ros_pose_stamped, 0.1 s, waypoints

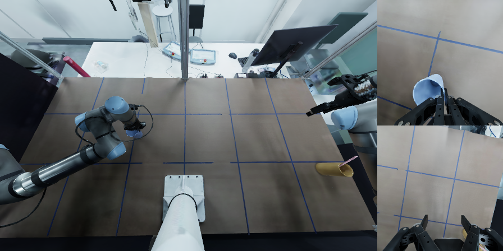R 437 -711 321, -2 -4 -100, 16 -99 3, 88. L 424 308 125, -3 12 -99, 24 -96 -13, 5. Camera 191 -23 818, 35 -2 -94, -2 -100 1
right_pose: {position: {x: 0.4371, y: -0.7115, z: 0.3206}, orientation: {x: 0.997, y: 0.078, z: -0.013, w: 0.017}}
right_gripper: {position: 0.0875}
left_pose: {position: {x: 0.4236, y: 0.3078, z: 0.1247}, orientation: {x: -0.991, y: -0.119, z: 0.006, w: 0.063}}
left_gripper: {position: 0.0048}

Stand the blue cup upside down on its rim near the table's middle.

right_pose: {position: {x: 0.4383, y: -0.6901, z: 0.3447}, orientation: {x: 0.997, y: 0.079, z: -0.011, w: 0.017}}
left_pose: {position: {x: 0.4248, y: 0.3079, z: 0.1548}, orientation: {x: -0.991, y: -0.118, z: 0.006, w: 0.066}}
left_gripper: {position: 0.0000}
